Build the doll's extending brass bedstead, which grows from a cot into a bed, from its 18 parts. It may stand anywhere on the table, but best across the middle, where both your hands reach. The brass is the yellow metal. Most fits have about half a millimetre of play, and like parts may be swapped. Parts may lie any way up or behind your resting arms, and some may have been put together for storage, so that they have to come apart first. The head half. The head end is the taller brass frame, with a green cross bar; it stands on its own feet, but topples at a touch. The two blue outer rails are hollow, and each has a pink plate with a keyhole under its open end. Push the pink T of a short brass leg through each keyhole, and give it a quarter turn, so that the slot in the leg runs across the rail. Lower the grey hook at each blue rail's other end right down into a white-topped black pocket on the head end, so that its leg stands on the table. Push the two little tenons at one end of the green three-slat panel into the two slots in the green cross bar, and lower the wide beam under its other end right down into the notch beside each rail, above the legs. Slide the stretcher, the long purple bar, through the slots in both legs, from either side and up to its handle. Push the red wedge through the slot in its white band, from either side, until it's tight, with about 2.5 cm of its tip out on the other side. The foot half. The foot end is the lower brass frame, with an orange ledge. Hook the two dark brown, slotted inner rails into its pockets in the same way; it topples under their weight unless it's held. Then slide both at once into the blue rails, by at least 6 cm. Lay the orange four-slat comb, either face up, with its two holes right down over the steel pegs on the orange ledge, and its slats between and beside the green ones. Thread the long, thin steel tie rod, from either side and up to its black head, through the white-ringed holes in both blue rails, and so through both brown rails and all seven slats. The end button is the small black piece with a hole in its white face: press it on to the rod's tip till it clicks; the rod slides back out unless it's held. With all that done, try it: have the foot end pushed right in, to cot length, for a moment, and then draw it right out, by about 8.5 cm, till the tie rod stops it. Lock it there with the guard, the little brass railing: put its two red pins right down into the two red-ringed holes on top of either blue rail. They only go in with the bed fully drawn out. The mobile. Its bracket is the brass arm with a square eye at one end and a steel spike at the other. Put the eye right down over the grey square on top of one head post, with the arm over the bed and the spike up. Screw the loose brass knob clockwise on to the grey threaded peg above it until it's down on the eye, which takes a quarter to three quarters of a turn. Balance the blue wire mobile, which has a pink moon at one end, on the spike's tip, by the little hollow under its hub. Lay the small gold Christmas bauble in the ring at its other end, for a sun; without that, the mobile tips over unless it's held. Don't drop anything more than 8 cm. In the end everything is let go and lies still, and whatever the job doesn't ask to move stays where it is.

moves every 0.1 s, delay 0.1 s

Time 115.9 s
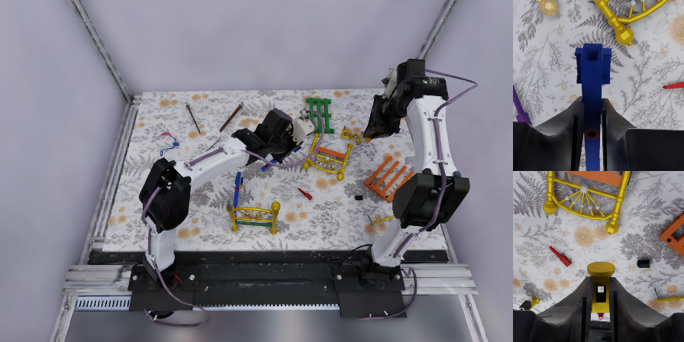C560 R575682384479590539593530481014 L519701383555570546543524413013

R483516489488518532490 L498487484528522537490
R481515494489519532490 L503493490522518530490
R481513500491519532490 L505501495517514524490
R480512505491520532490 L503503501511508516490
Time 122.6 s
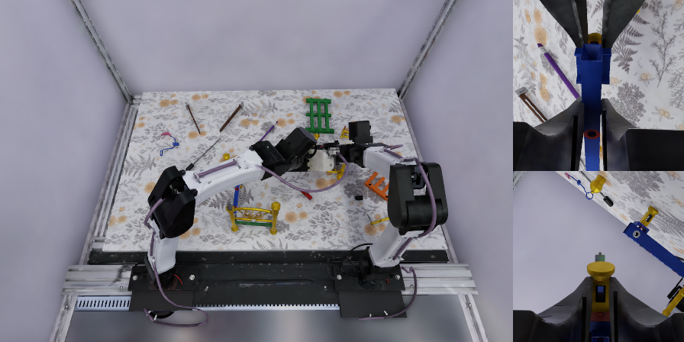C560 R528706384424555535506559420014 L521699378541574554506557418013

R499498497
R499499497
R499500498
hold
hold
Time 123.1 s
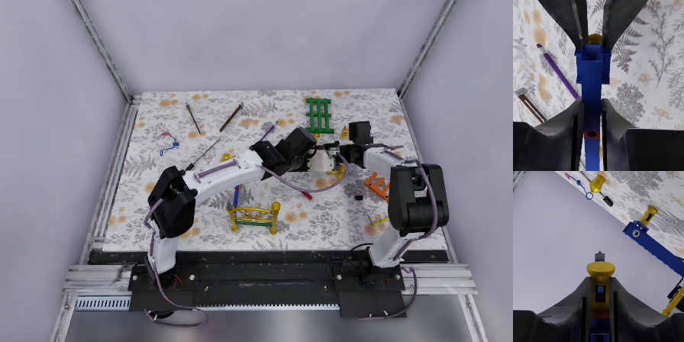C560 R528705384424555535506559420014 L521699378541574553505556417013

hold
R499500499500498500490 L500500500500501501490
L500500501501502503490
R499500500499494497490 L500499502502508507490
R499500500498490494490 L500498503503513511490
R499499501497486491490 L500497505504518514490
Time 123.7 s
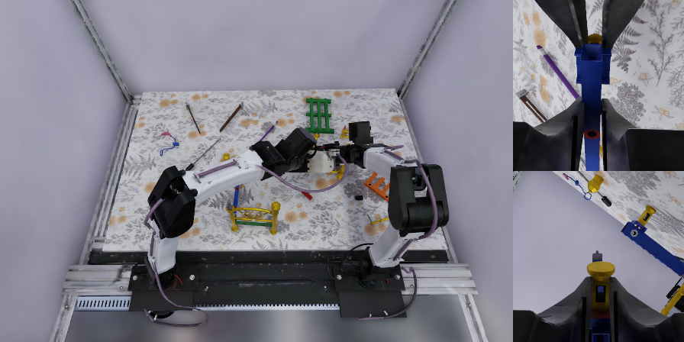C560 R528705383425558531511558419014 L521699378541575552497558419013

R498498502497484490490 L500496505505520516490
R500501501496483488490 L501498505504522517490
R502505498495483487490 L503502504503523519490
R503508497494482485490 L505504503503524519490
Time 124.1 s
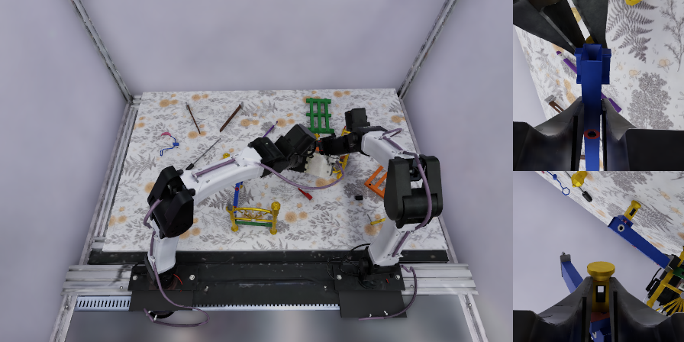C560 R527702384425563520527556422014 L520695379540577550478561424013

R505511497494482484490 L507507503502525520490
R506513496493481482490 L508509502502525520490
R506513495493480482490 L508509501502525520490
R507512494492479481490 L508509500501523517490
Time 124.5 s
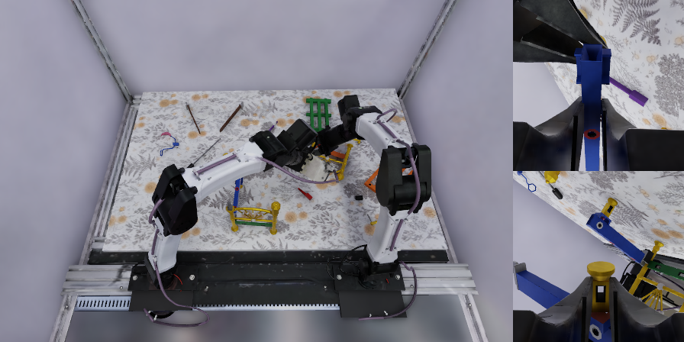C560 R526702385433574504550548428014 L520694381535581546450558436013

R507512493492479481490 L508509499501520515490
R508512492492481482490 L508510499499515510490
R510512492492483484490 L508510498498511507490
R511511492493488488490 L508510499497507504490
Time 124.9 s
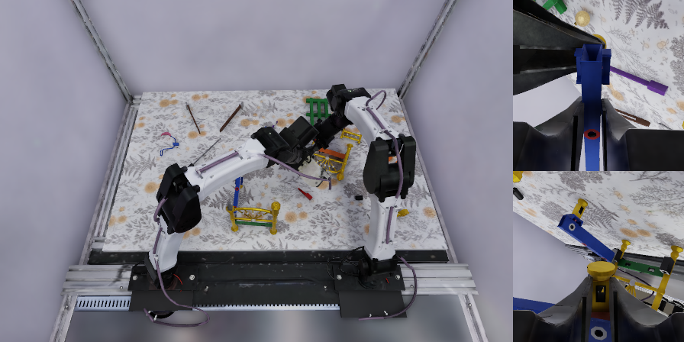C560 R525703385444582491567539436014 L520694382533583544438554443013

R510510493494492491490 L508509499497504502490
R510509494495496493490 L508509500497503502490
R509509497496498495490 L507508501498502501490
R507508499496498496490 L504508502
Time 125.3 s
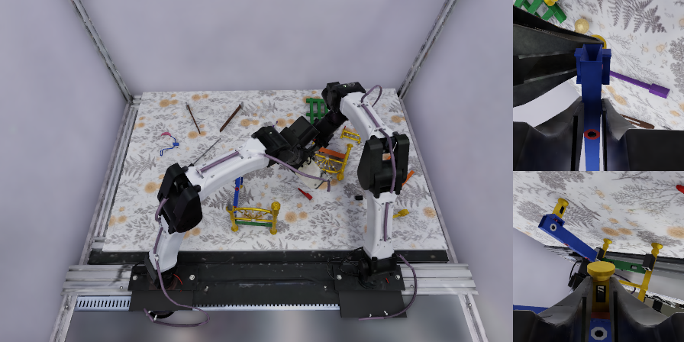C560 R527704384449585487572534440014 L521695381534585541435552445013

R505507499496499497490 L503507501
R504505499496499498490 L502505501
R503503499 L501503501
R503500500
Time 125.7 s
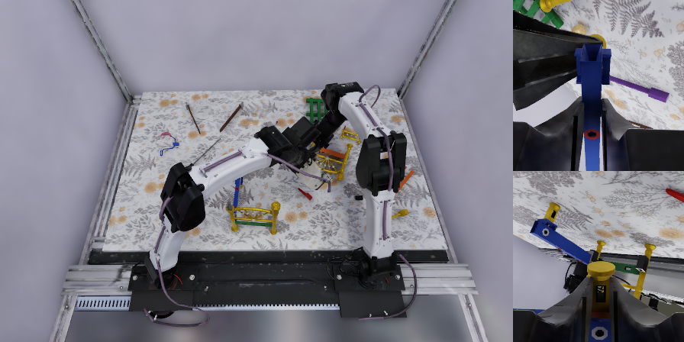C560 R527706384451586483574530440014 L522696381533585540435551445013

R502498500 L500498502
R501499500
hold
hold
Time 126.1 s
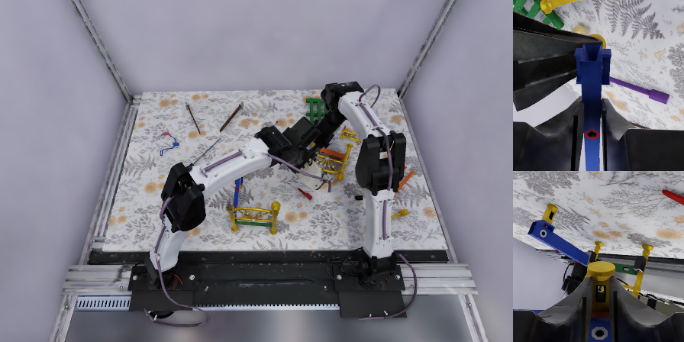C560 R528706384452586483574530440014 L522696381534585540435552445013

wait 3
R500499499500501501516
R500499499500501501516
R500499499500500501515
hold
hold
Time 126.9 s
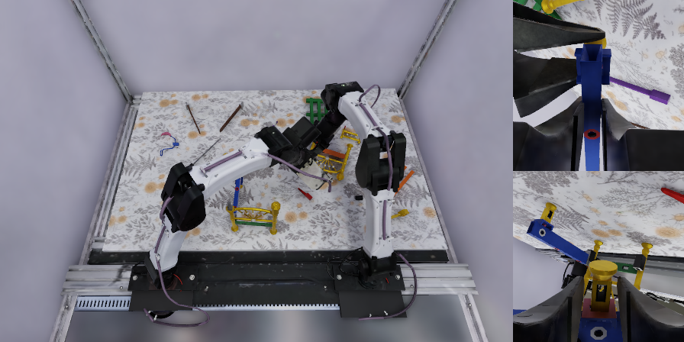C560 R528705383452586482574529440029 L522696381534585540435552445013

hold
hold
hold
hold
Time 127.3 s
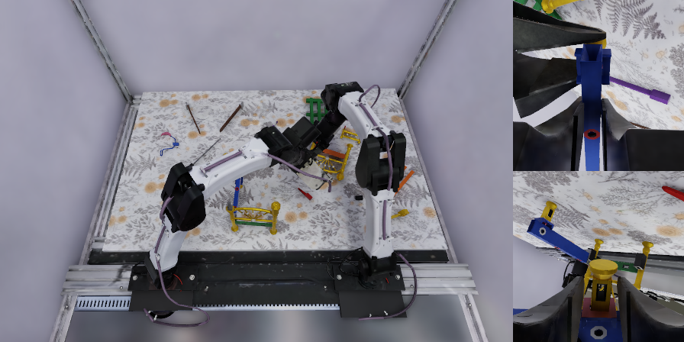C560 R527706383451585482574529440029 L522696381534585540435552445013

R502499500501500500500
R504497499500501500500
R508490499499500500500
R511482499498500500500
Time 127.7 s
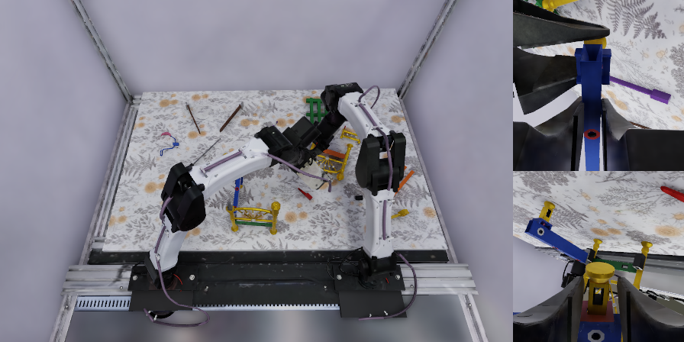C560 R528706382451585481574529440029 L522696381534585540435552445013

R513477504500501500500
R513476509502501500500
R508486506 L499502499
R505495503 L499502499
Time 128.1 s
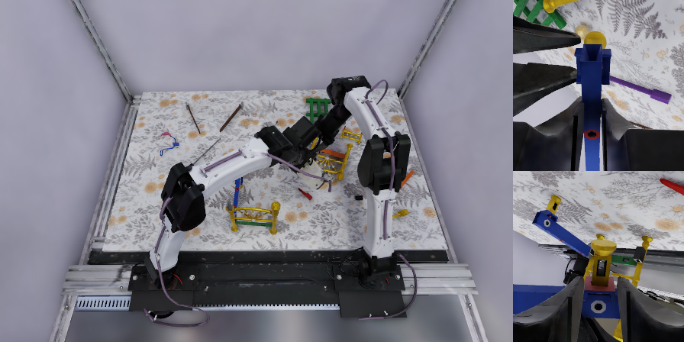C560 R531698385450586486574533441029 L522696381534585541435552445013

R503503500497500499500
R503505501497501499500
R502504502
R502504502
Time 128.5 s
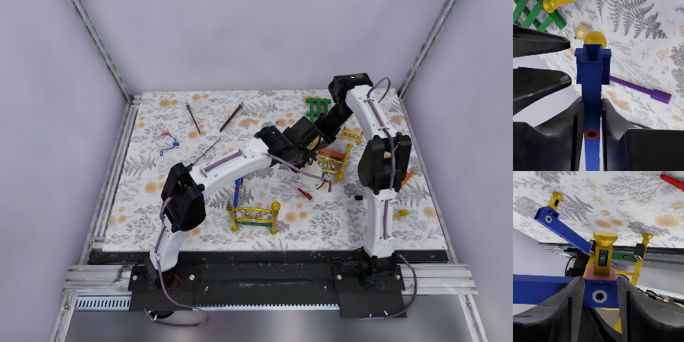C560 R531698384451586485574532440029 L522696381534585541435552445013

R502504502
R502503502
R502501502
R501498502
R500498501
